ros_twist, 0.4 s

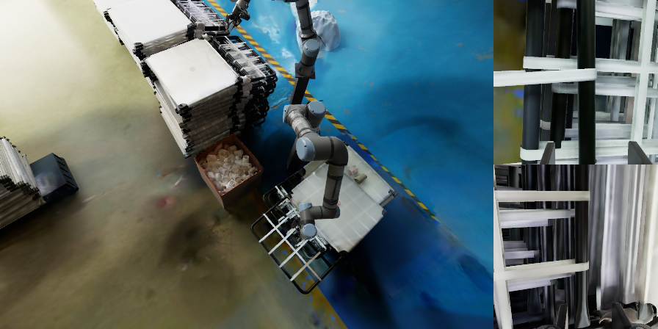R 619 -364 881, 52 24 -82, 63 54 56, 39. L 10 975 391, -13 -13 -98, -72 -67 18, 61. Camera 388 1268 1934, 2 -45 -89, -100 -7 2

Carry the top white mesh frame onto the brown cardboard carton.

right_twist: {linear: {x: 0.000, y: 0.000, z: 0.000}, angular: {x: 0.00, y: 0.00, z: 0.00}}
right_gripper: {position: 0.038}
left_twist: {linear: {x: -0.002, y: -0.002, z: -0.024}, angular: {x: 0.00, y: 0.00, z: 0.00}}
left_gripper: {position: 0.032}
